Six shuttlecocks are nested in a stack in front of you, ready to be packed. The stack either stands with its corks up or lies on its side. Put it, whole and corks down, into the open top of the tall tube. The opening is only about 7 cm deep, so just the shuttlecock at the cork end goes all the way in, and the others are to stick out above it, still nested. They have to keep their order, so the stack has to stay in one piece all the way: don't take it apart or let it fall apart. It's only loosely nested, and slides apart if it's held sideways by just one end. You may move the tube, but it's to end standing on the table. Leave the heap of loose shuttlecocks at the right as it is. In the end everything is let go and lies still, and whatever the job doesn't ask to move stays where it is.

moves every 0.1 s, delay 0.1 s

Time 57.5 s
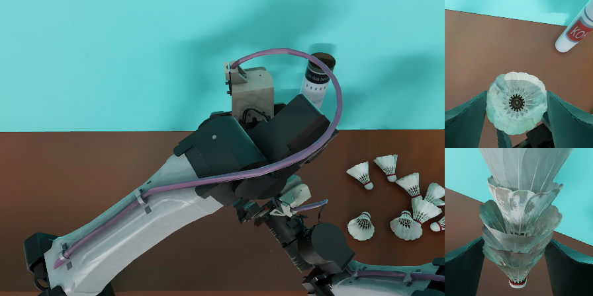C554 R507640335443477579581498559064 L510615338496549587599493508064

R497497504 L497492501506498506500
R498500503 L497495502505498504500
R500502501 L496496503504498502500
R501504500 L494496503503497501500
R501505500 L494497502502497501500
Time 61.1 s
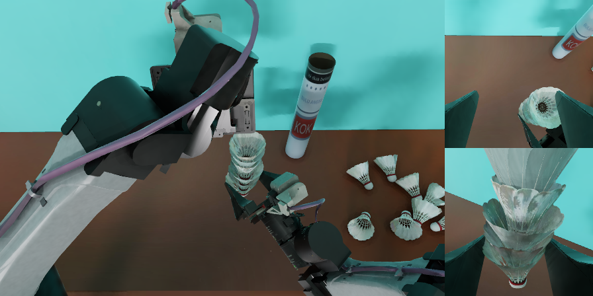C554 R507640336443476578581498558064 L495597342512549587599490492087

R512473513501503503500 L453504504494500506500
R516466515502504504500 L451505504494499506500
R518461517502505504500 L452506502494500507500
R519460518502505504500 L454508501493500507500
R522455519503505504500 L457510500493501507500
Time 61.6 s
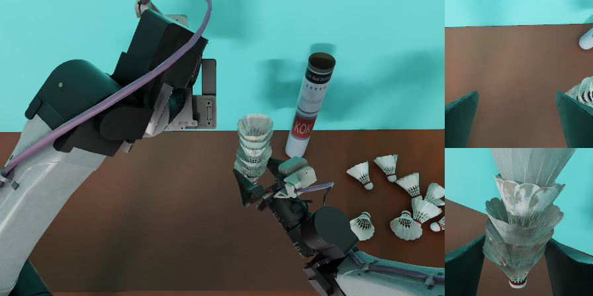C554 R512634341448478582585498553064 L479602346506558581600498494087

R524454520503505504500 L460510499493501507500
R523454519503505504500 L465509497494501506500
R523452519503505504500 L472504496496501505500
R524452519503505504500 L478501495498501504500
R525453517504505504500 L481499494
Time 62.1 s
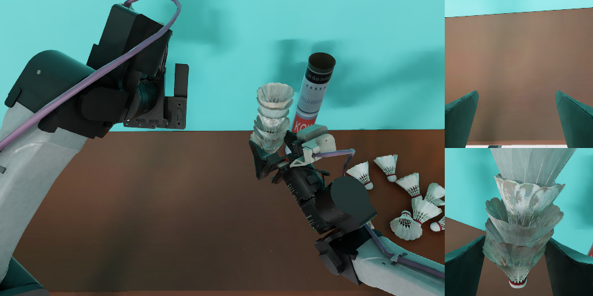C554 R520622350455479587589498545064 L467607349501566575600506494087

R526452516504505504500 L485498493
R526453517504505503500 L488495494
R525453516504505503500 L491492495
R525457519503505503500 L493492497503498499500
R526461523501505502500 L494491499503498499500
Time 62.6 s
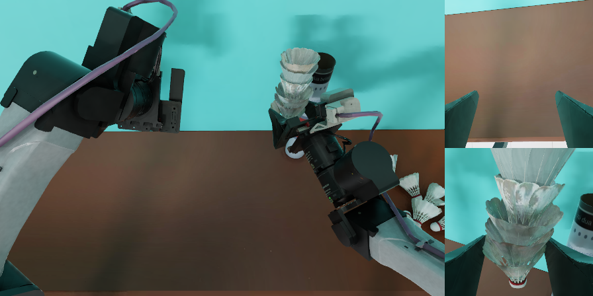C554 R530610359463478590593498537064 L465609349500568573599508492087

R523467522500505502500 L495491500504497499500
R522470523500505502500 L495491500504497499500
R522473524500504501500 L495491500504497499500
R524473525500505501500 L495491500504497499500
R525472525501505502500 L495491500504497499500
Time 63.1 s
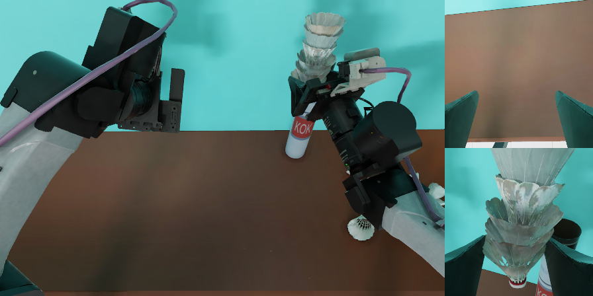C554 R539599368471478593596499529064 L465609349500568573599508492087

R522474523501504502500 L495491500504497499500
R520478521501503502500 L495491500504497499500
R514485515 L495491500504497499500
R512488513500501501500 L495492499503498499500
R511489512 L495494498
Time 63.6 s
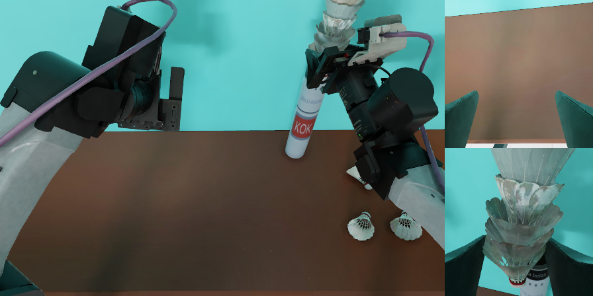C554 R546592376477477594597499524064 L465608349500567574599508493087

R512489512500501501500 L496495497
R511489511 L497497498
R509491508500501501500 L497499498
R508492508 L497500499
R509492508500501501500 L497500499
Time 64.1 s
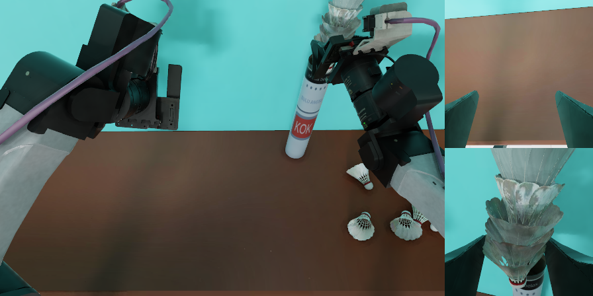C554 R549590380478477595597499522064 L464607349500566575599508493087

R509492507 L497500499
R508494504 L497500499
R505495503 L498500499
R505494500 L497500499
R504493498501501501500 L498500499
R504493498 L498501499
R504493498 L498501499
R504493498 L498501499
R504493498 L498501499
R504493498 L498502499
R504493498 L498502499
R504493498 L498502499
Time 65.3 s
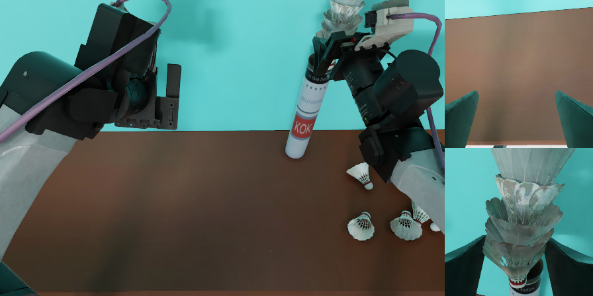C554 R550589382479477595598499522064 L464606349500566576600507493087

R504493498 L498502499
R503493498 L498503499
R503493498 L499503500
R503493498 L499503500
R503493498 L499503500
R503493498 L499503500
R504493504 L499503500
R504494511 L499503500
R503497520 L499503500
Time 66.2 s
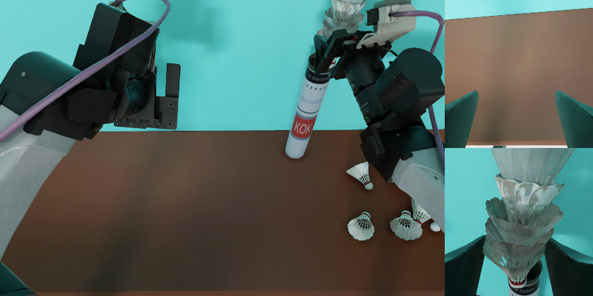C554 R551587382479476595598499521064 L464606349500565576600507494087

R500508529 L499503500
R499519533497499500500 L499502500
R498523533497498500500
R498532526496498500500
R497540520496498500500
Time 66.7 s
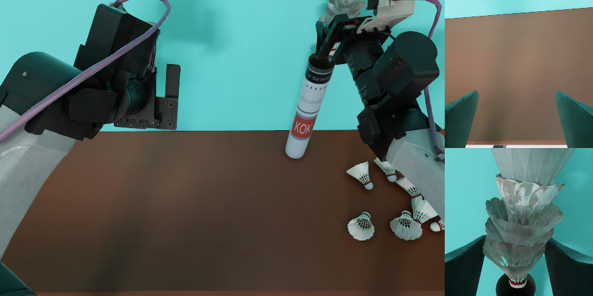C554 R552587391481475595598500520064 L464607349500566575600507494087

R497535513496499499500
R497542510495499499500
R498552508494499499500
R498560508493499498500
R498562508492499498500
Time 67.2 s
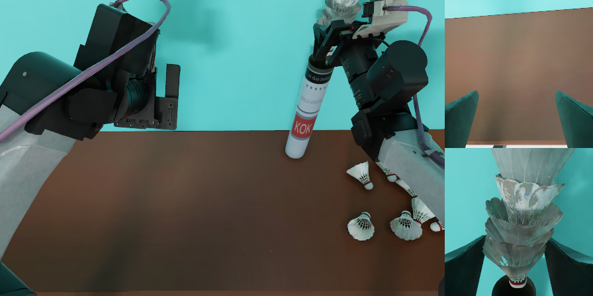C554 R552591393481472594598500520064 L464607349500566575600507494087

R498553508492499498500
R498547506493499498500
R498542505495499499500
R499540505494499499500
R498541505493499498500
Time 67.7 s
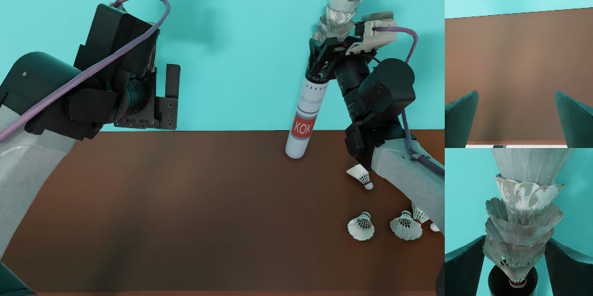C554 R552599394480472594598500521064 L464607349500566575600507494087

R498540505493499498500
R499537505494499499500
R499535505494499499500
R498527503495500499500
R497520502496500498500
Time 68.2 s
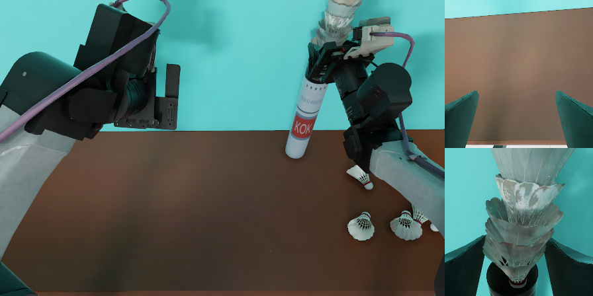C554 R552601394480473594598500521064 L464607349500566575600507494087

R497520502496500498500
R496520501496499498500
R496520501496499499500
R496520502496499499500
R496520501496499498500
R496520501496499498500
R496520501496499498500
R496520501496499498500
R496520502496499499500
R497520502496500499500
R498517502497500499500
R499516502497500499500
R499516502497500499500
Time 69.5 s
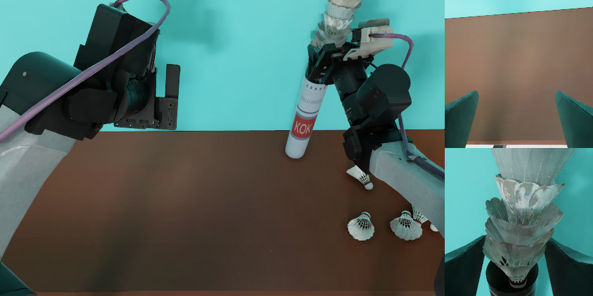C554 R552602394480474594598500521064 L464607349500566575600507494087

R498515502497500499500
R498515502
R499515502
R499515502
R499515502
R499515502
R499515502
R499512502
R499509502
R499506502
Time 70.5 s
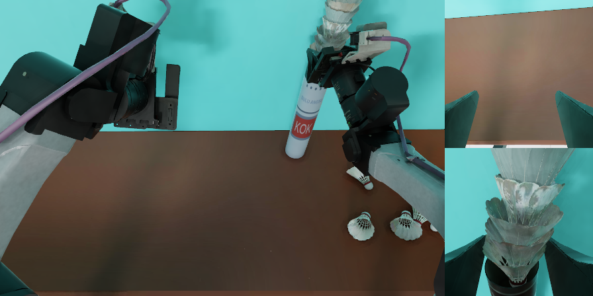C554 R552605394480476595598500521064 L464607349500566575600507494087

R500504501
R500504501
R500504501
R500503501
R500503501
R500503501
R500503501
R500503501
R500503501
R500503501
R500502501
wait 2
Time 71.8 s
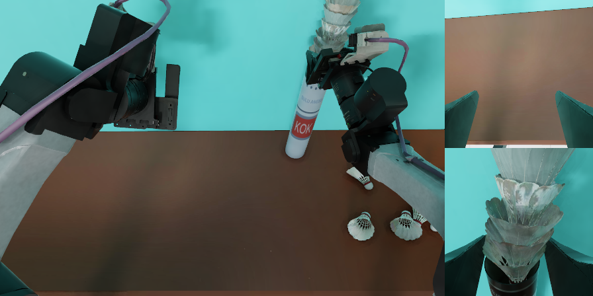C554 R552606394480477595598500521064 L464607349500566575600507494087

hold
R500500500500500500524
R500500500500500500524
R500500500500500500517
hold
hold
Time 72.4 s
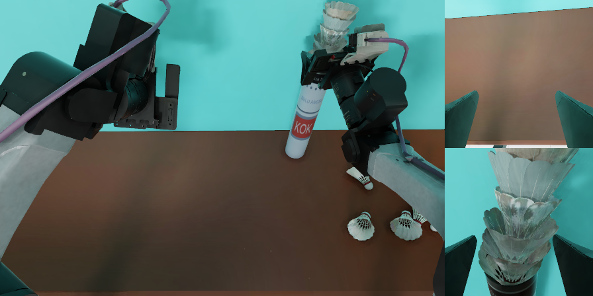C554 R552606394480477595598500521087 L464607349500566575600507494087

hold
R501499495
R502498490501500500500
R504496481
R507489472
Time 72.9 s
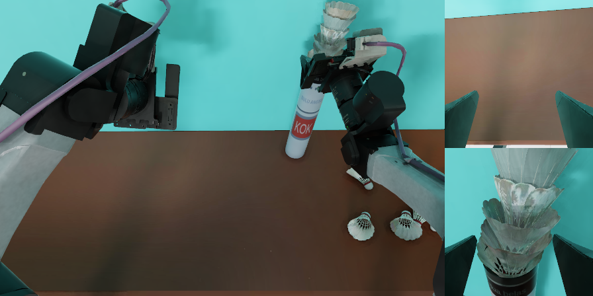C554 R552610393480479596598500521087 L464607349500566575600507494087

R509479460504499501500
R511471452506499501500
R507472463506499501500
R507474465505499501500
R508480467
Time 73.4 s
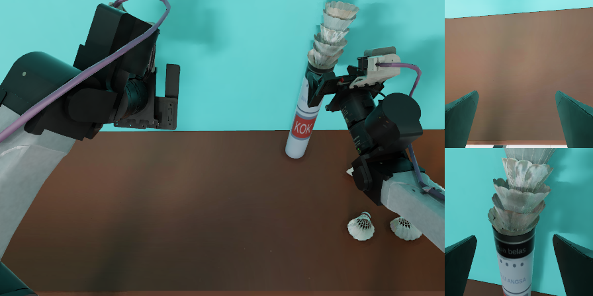C554 R554609381480479596598500521087 L464607349500566575600507494087

R508482466
R508479469
R507481474
R506485478
R506487481
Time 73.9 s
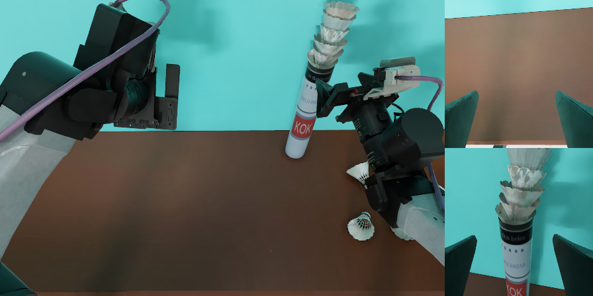C554 R556605370479478595598500521087 L464607349500566575600507494087

R505488484
R505488485
R504489485
R504489486
R504489489
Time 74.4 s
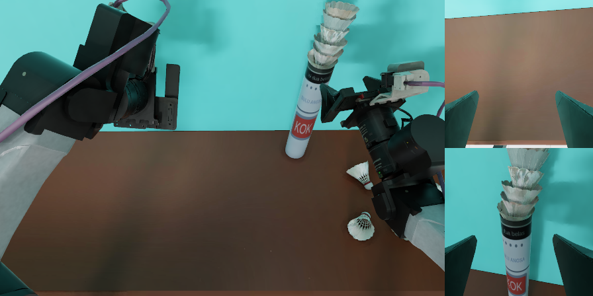C554 R557604366479478595598500521087 L464607349500566575600507494087

R503490491
R502491494
R501489496
R501489496
R501488495
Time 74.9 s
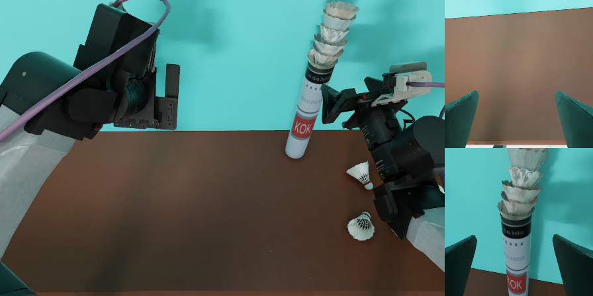C554 R557604366479478595598500521087 L464607349500566575600507494087

R501487495
R501487495
R501487495
R501487495
R501486495503500501500
R501486496503500501500
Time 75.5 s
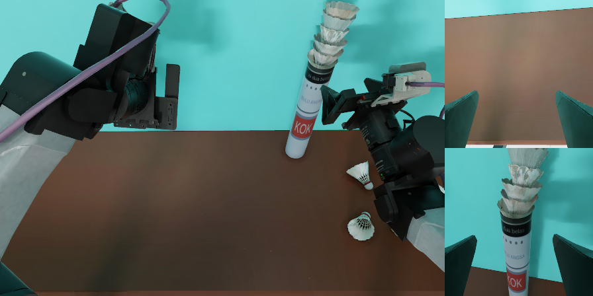C554 R557604365479479596598500521087 L464607349500566575600507494087

R501489498
R501491499
R501491499
R501491499
R501491499
R501491499
R500491499
R501491499
R501493499
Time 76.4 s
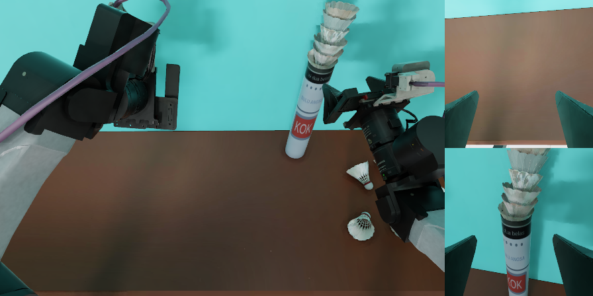C554 R557602365479478595598500521087 L464607349500566575600507494087

R500495500
R500496500
R500496500
R500496500
R500496500
R500496500
R500496500
R500497500
hold
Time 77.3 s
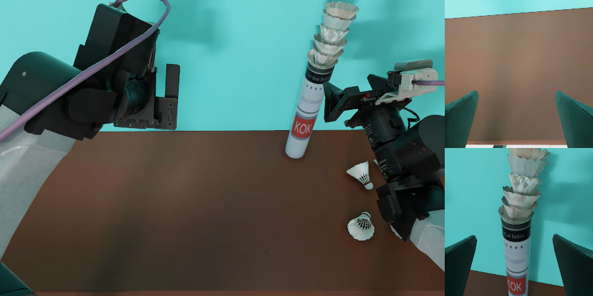C554 R557601364480477595598500521087 L464607349500566575600507494087

hold
hold
hold
hold
hold
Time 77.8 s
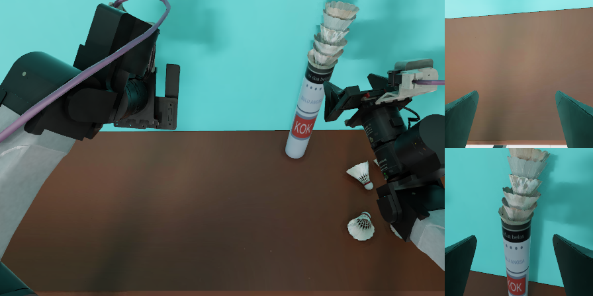C554 R557601364480476595598500521087 L464607349500566575600507494087

hold
hold
hold
hold
hold
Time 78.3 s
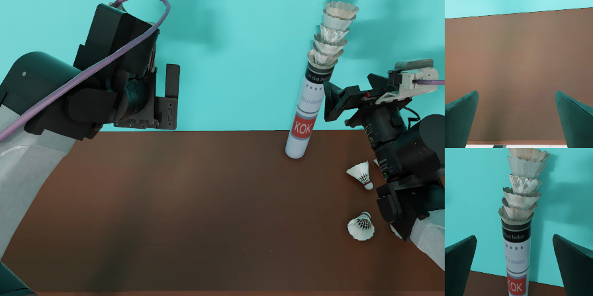C554 R557601364480476595598500521087 L464607349500566575600507494087

hold
hold
hold
hold
hold
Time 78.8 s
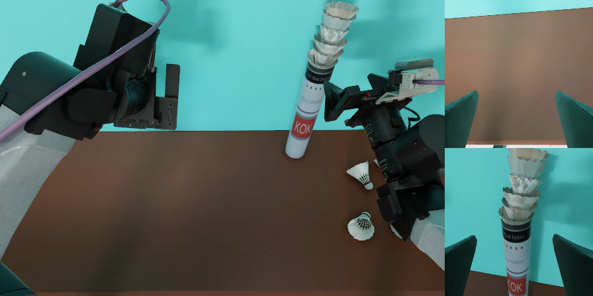C554 R557601364480476595598500521087 L464607349500566575600507494087

done
